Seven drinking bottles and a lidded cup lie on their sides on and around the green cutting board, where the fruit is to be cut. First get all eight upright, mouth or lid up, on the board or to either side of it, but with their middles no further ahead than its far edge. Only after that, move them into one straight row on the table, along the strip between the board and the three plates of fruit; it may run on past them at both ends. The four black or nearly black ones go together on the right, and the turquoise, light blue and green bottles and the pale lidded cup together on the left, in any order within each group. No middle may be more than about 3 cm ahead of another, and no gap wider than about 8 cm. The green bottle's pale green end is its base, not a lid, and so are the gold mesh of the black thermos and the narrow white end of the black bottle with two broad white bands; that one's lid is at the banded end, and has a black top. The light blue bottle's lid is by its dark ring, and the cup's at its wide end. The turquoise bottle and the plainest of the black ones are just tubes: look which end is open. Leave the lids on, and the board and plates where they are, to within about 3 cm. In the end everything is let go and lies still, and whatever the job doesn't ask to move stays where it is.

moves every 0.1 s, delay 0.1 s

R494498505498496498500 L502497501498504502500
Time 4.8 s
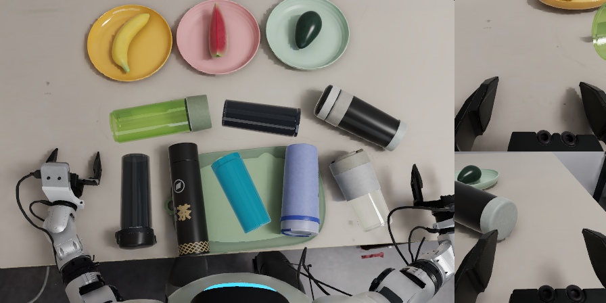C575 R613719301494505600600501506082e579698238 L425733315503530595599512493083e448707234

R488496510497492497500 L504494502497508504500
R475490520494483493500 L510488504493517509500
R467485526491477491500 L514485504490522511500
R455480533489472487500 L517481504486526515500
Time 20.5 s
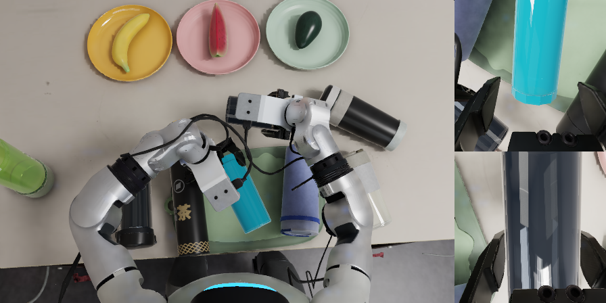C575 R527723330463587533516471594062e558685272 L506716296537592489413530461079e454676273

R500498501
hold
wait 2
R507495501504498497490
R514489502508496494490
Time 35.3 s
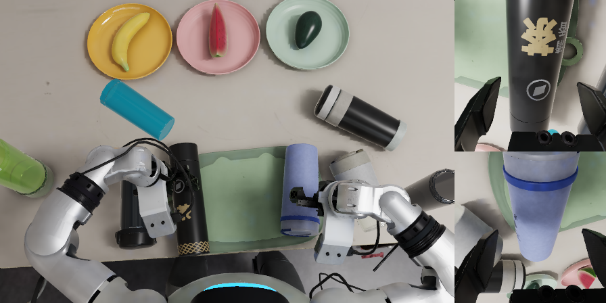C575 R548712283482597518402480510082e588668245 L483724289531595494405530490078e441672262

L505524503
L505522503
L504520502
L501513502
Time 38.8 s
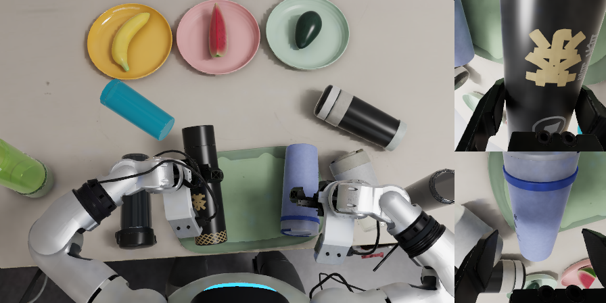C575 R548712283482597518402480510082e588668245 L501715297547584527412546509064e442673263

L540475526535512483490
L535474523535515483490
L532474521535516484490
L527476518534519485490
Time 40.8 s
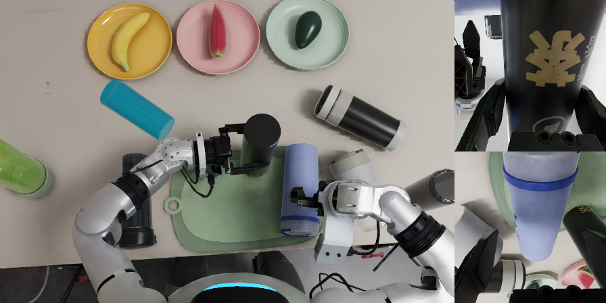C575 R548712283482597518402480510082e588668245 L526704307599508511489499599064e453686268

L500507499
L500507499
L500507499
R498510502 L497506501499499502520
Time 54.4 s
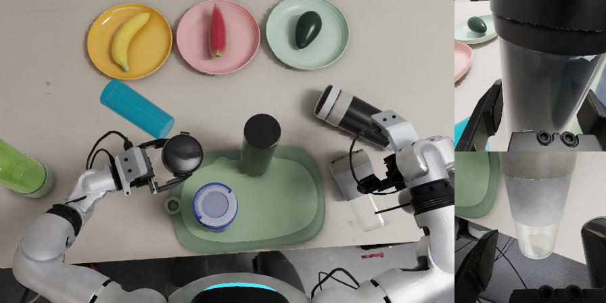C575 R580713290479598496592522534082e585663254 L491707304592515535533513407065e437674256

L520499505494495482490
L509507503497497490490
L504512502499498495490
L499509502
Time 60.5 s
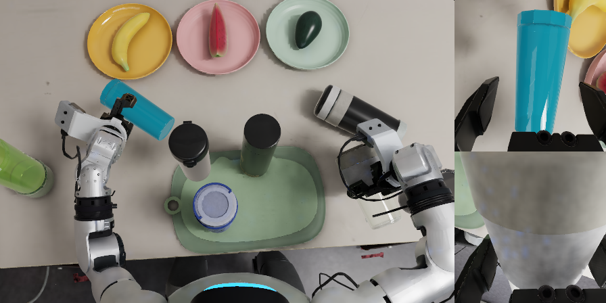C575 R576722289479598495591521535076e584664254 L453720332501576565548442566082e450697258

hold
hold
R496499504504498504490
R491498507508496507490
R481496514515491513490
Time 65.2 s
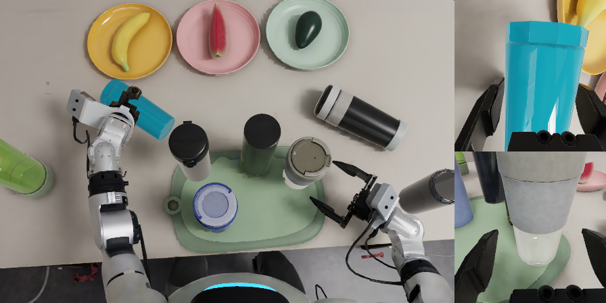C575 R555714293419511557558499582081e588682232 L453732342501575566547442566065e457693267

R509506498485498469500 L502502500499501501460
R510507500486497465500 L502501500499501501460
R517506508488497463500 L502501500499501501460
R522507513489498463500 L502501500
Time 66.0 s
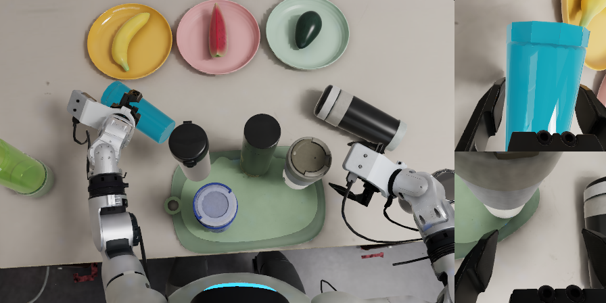C575 R563714302447573544545480587081e590665239 L454730340500578563549445568064e457694266

R539503536489515468500 L500472499504500498490e503502500
R539505535489516464500 L500484501503500498490e506502502
R538507528491516463500 L497493502
R536505523494516463500 L495492502
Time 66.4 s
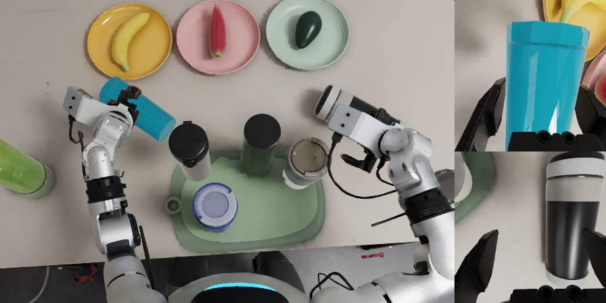C575 R572714317486591538545472584081e584668254 L454723339502577564548443567064e457695266

R528503515496512471500 L499494503
R521499511499509478500 L500494503
R518497505500507487500 L500495502
R511495504501504493500 L500497501
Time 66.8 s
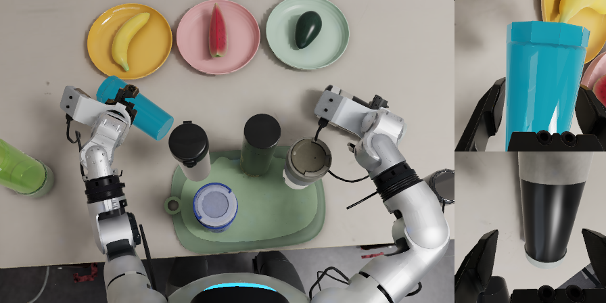C575 R577717320515593533544464582081e579668263 L454722339502576565548443566064e457695266

R508493504502502497500 L500497501
R505493505503501498500
R505493505503501498500
R505493505503501498500
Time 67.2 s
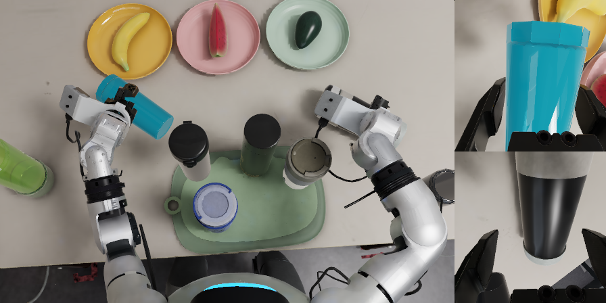C575 R578717320516593533545463582081e578668263 L454721339502576565548442566064e457695266

R504494504502501498500
R503495503
R502497502
R500500500
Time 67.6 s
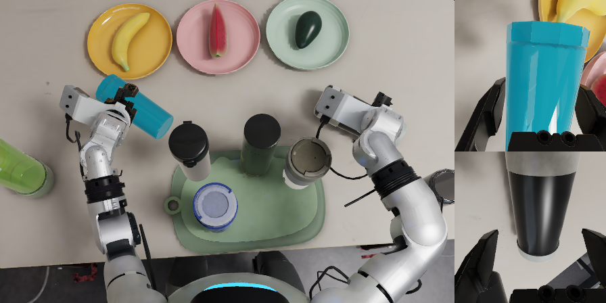C575 R579715321518592535545461580081e578668263 L454721339502576565548442566064e457695266

hold
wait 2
L496498499502498504490
L493497498504497507490
L487492494510494514490
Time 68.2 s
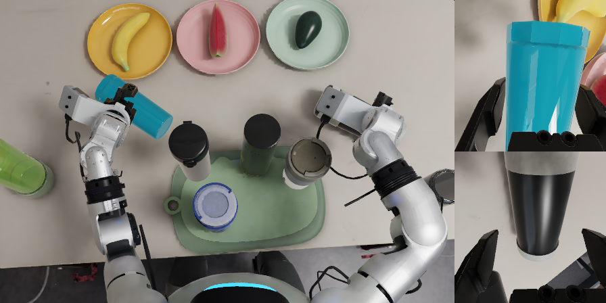C575 R580715321518592535545461580081e578668263 L453721339498574567549442566064e457697264

L484489491514492519490
L480480485520489525490
L478473481523488528490
L479469473525488529490
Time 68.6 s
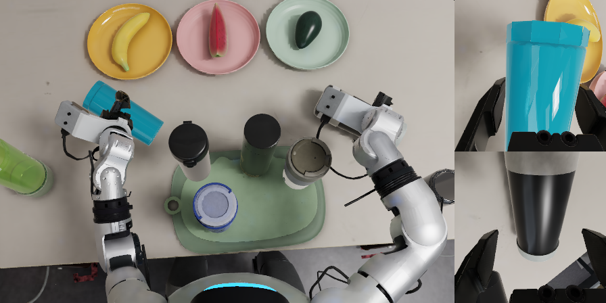C575 R580715321518592535545461580081e578668263 L445718333472557577556445562064e457705254

L479467467526488530490
L481469458526490531490
L482470451525491533490
L485473441522492535490
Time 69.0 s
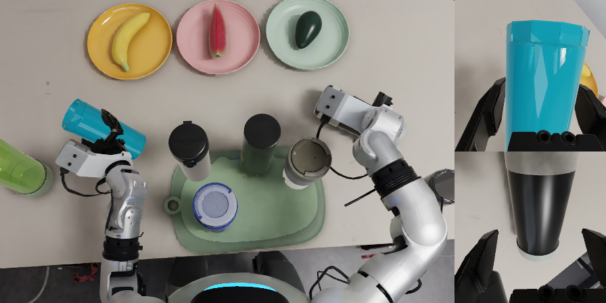C575 R580715321518592535545461580081e578668263 L437710319447520582568452556064e457711237

L488475435520493536490
L492481430515495536490
L495485428512496536490
L499492433506498532490e513487448
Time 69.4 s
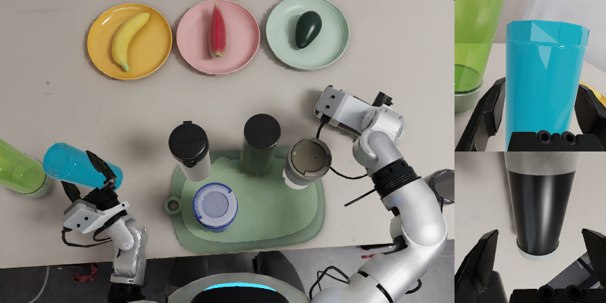C575 R580715321518592535545461580081e578668263 L433705295441482578580473554064e458711216

L500497438503499529490e514486457
L501505454500500522490
L501511466499500517490
L501518480497500509490
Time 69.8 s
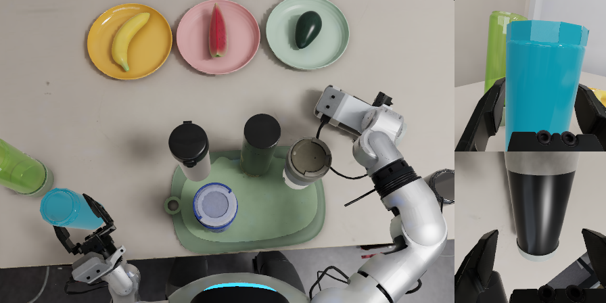C575 R580715321518592535545461580081e578668263 L433704279448463577584494554064e461708205

L500522487497500505490
L499517492497500502490
L499512492496499501490
L499507493496499501490
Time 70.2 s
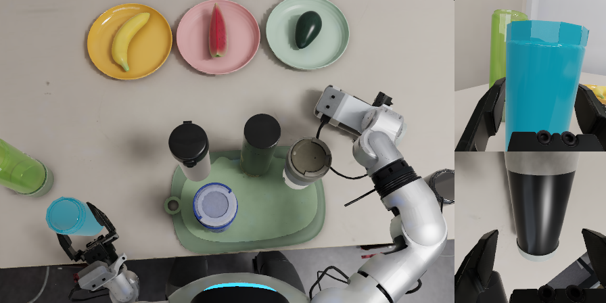C575 R580715321518592535545461580081e578668263 L433708277450461577585497553064e462709206

L499507494496499501490
L499506494497499500490
L499507494497499500490
L499505495
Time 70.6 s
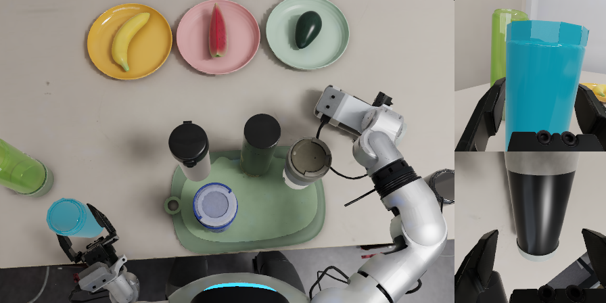C575 R580715321518592535545461580081e578668263 L433709276450462578584498554064e463708206

L500503498
hold
hold
hold
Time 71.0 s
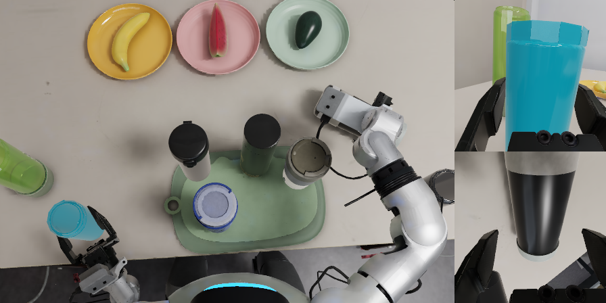C575 R580715321518592535545461580081e578668264 L433710276450463578584499554064e463708205

hold
R502509504 L500500499500500500519
R505518508 L500500500500500500519
R508525510 L500500500500500500517
R511526511
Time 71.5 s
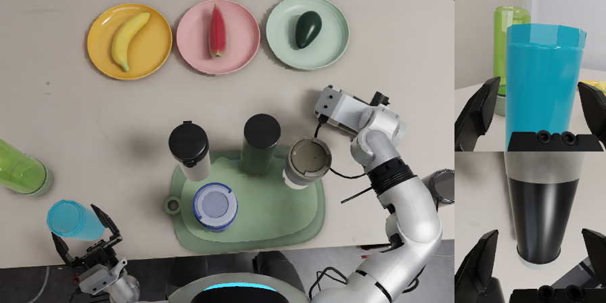C575 R580720324518592534545461581081e576671265 L433710276450463578584499554082e463708205

R510526510 L505501492
R510525510 L510501483
R511522508 L520499470
R511520507 L526497463
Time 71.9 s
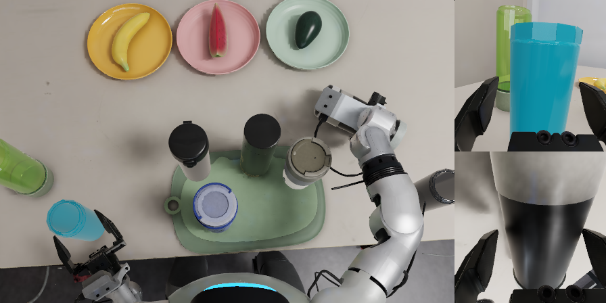C575 R581729328517592535545461580081e571675268 L436711270449464578584500555082e466706202

R509513502 L524497467
R508506499 L520496476
R505501498500500499460 L511498488
R504501498500500500460 L506500495
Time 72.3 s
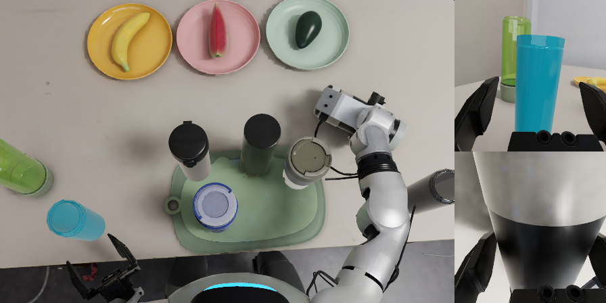C575 R583732329518592535545461580073e568677270 L442709260450462578584499554082e471703196

R503501498499500500460 L502501499
R503502498499501500460 L501502499
R501501499499500500460 L501502499
L501502499
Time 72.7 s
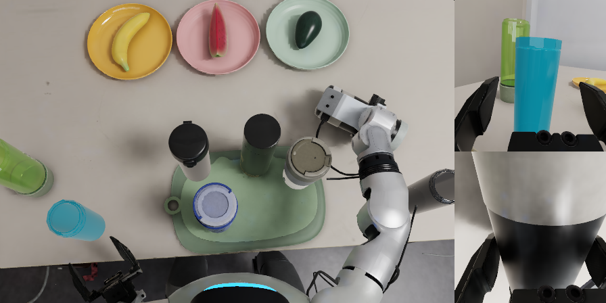C575 R583732329517592535545461580072e569677269 L443709260450462578584499554082e472703196

hold
hold
hold
R499489497
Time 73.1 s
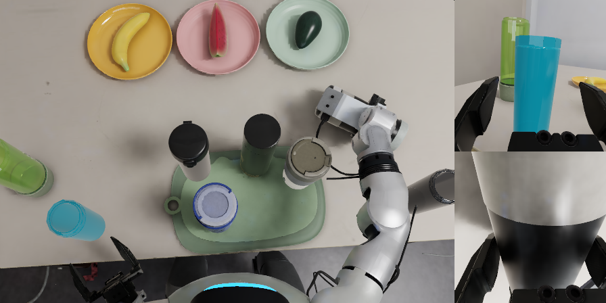C575 R583732329517592535545461580072e569677269 L443710260450463578584499554082e472703196

R499477496
R499468497
R492464503503498500490
R492472506504498500490
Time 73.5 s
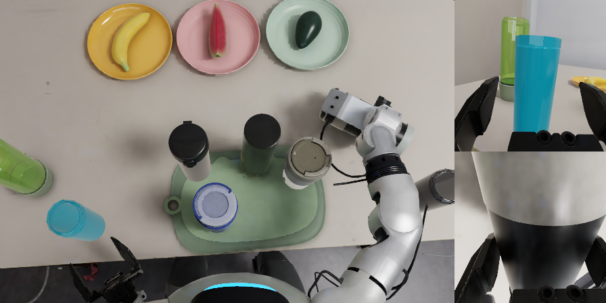C575 R584726325519593531546464581072e572674268 L443710260450463578584499554082e472703196

R494483507504499500490
R497490507504499501490
R499489507504500500490
R499489508504499500490
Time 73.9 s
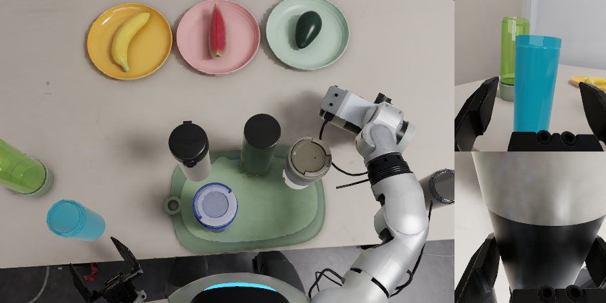C575 R583724325518593531546464581072e573672267 L443710260450463578584499554082e472703196

R499490508504499500490
R499491507504499500490
R500493505503500500490
R500496503
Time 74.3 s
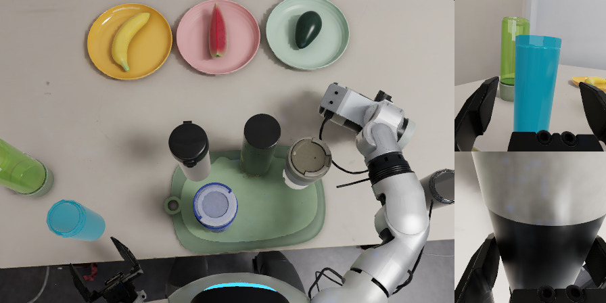C575 R583722326518593533545462581072e573672267 L443710260450463578584499554082e472703196

R500498501
hold
hold
hold
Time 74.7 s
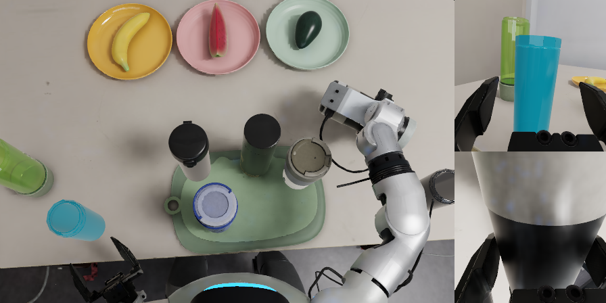C575 R583721327518592534545461580072e574671267 L443710260450463578584499554082e472703196

R499499502504500504490
R498498504507500507490
R495496505514500515490
R490495506518499520490
R484490508524499524490
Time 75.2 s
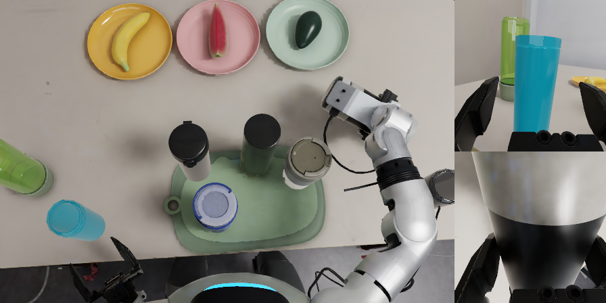C575 R584720328511589544550457575072e577672263 L443710260450463578584499554082e472703196

R480484511529500526490
R479480509531502527490
R476474509533502527490
R479470505533504527490
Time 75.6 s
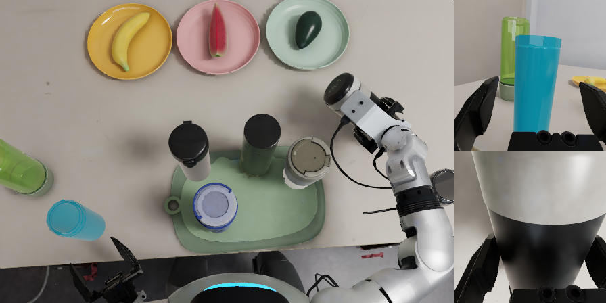C575 R581719328491573568565452559072e584677253 L443710260450463578584499554082e472703196

R480469501532506528490
R484472493530508530490
R486472489530510531490
R489476483528511532490
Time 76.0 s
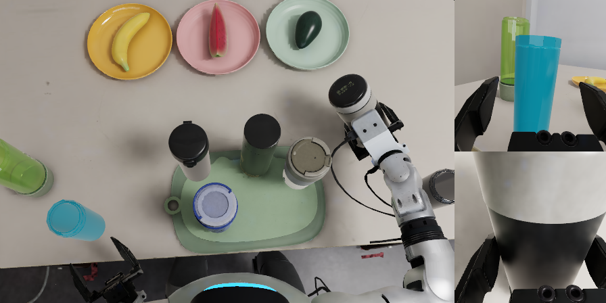C575 R577715326482543588583459537072e587683242 L443710260450463578584499554082e472703196

R494478479527513532490
R498482477523513530490e488529467
R500486476520513527490e485527470
R501494481514510520490
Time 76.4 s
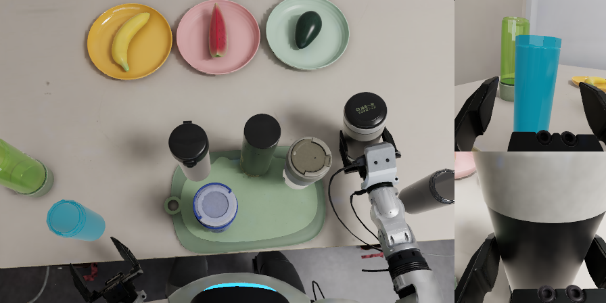C575 R575714317490513599599489511072e584693230 L443710260450463578584499554082e472703196

R501497486512507514490
R499505491507503508490
R500513492504501505490
R499509494502499502490
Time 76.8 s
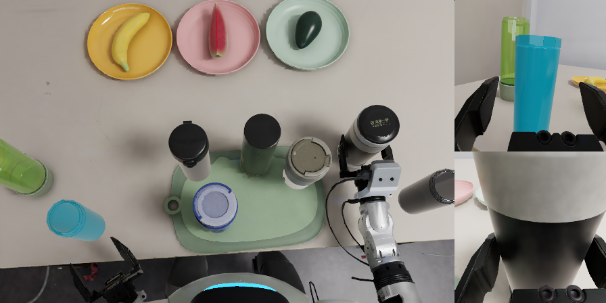C575 R576715315498504600600499502072e580698227 L443710260450463578584499554082e472703196

R497503495
R497500496
R497500495
R497500495
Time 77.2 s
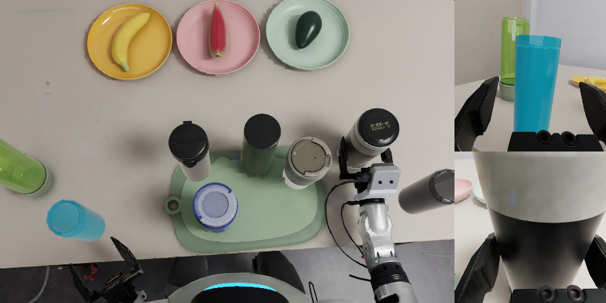C575 R576716315497503600600499503072e579699227 L443710260450463578584499554082e472703196

R497499495
R497500496
R497500498
hold
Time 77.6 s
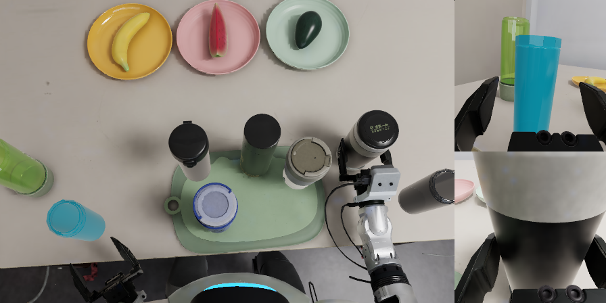C575 R576716314496502600600499504072e579699226 L443710260450463578584499554082e472703196

hold
hold
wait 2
R500499500500501500514 L498502501497503499500
R500500500500501500511 L495504502493505497500
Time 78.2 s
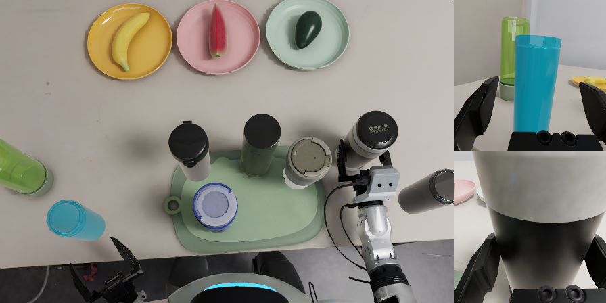C575 R575716314496502600600500504072e579699226 L443710260450463578585500553082e471702195

R500500500500500500510 L491508504487510494500
R502509499496500500500 L489510505483513492500
R503508491496501500500 L488512506481514490500
R503505482 L489512506481512489500
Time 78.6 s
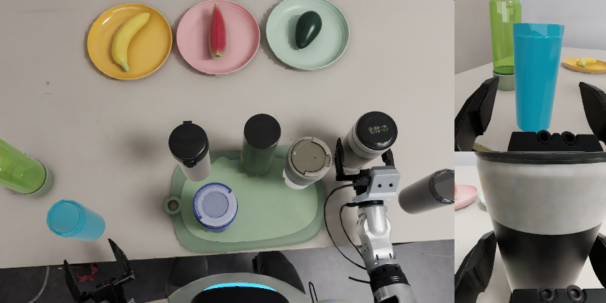C575 R575715313496501600600500504082e579699224 L440713261463482591592504539082e460694192

R501501468 L491510505485508490500
R501497460 L493507504489505493500
R500490463 L496504502495502496500
R500485470503499499500 L498502501
